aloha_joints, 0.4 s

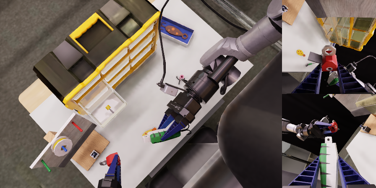R joints -38 -46 96 -79 -13 -51 -16, 155 20 223, -2 100 -6, 50 -4 -87, 42. L joints 15 73 -51 -114 39 -22 2, 195 168 221, 59 -66 -47, 43 -24 87, 35. Camera 178 82 1016, 14 -14 -98, -71 -71 0
[0.265, 1.266, -0.892, -1.984, 0.676, -0.387, 0.036, 0.34, -0.671, -0.803, 1.681, -1.386, -0.231, -0.898, -0.272, 0.41]

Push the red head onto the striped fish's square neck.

[0.125, 1.125, -0.994, -1.782, 0.407, -0.748, 0.109, 0.00, -0.600, -0.714, 1.689, -1.284, -0.344, -1.096, -0.081, 0.00]
